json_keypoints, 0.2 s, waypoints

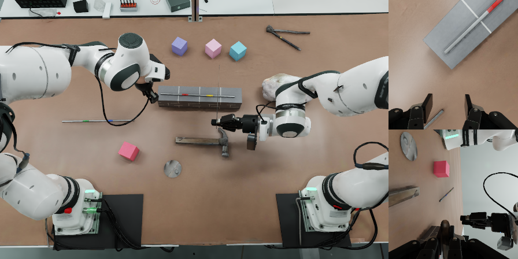R 270 -62 154, 14 97 -20, 4 19 98, 12. L 400 220 138, -1 3 -100, -75 -67 -1, 50. Camera -87 20 1037, 35 0 -94, -1 -100 -1
{"right": {"points": [253.2, -178.4, 178.0, 269.4, -65.2, 138.4, 270.6, -58.9, 170.1]}, "left": {"points": [400.7, 216.9, 258.0, 373.3, 197.0, 137.6, 425.8, 243.8, 138.5]}}

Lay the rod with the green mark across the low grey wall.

{"right": {"points": [249.6, -191.4, 184.7, 264.7, -76.3, 152.4, 265.0, -72.6, 172.4]}, "left": {"points": [381.9, 306.5, 250.8, 350.4, 290.8, 130.9, 412.2, 323.2, 130.7]}}
